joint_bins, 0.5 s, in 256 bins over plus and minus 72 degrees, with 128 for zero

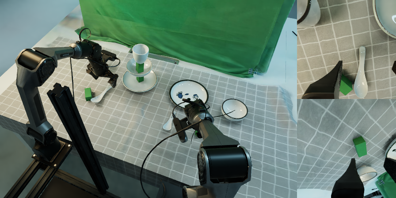R joints 25 79 -40 -31 35 -85, 272 -238 98, 40 -15 -91, 73 64 22, 57. L joints -8 102 -68 0 50 1, 363 243 72, 16 -4 -99, -16 -99 1, 99. Camera -255 -230 875, 58 23 -78, 38 -92 0

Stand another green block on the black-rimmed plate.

131 136 126 124 129 111 150 128 128 128 128 128 128 254
